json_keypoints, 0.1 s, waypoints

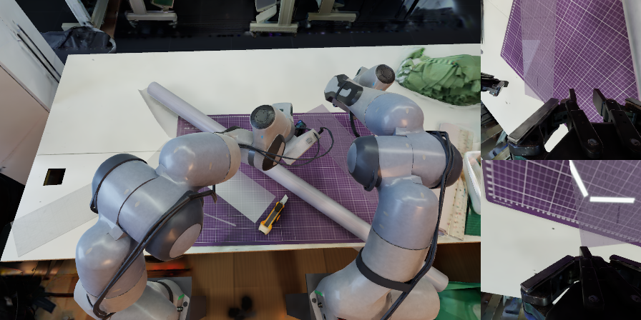R 759 -423 95, 39 7 -92, -31 95 -6, 0. L 527 -189 176, 28 -44 -85, -48 70 -52, 31. Camera 8 32 1056, 45 -1 -89, -3 -100 0
{"right": {"points": [712.8, -430.5, 205.4, 762.2, -432.2, 95.6, 756.1, -413.2, 94.3]}, "left": {"points": [492.8, -136.1, 278.4, 514.3, -171.3, 162.9, 538.8, -207.0, 189.6]}}

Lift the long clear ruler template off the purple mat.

{"right": {"points": [761.3, -430.4, 199.1, 803.5, -407.0, 88.8, 800.1, -387.9, 93.4]}, "left": {"points": [501.8, -205.8, 232.8, 532.0, -253.1, 123.9, 552.8, -284.6, 154.2]}}
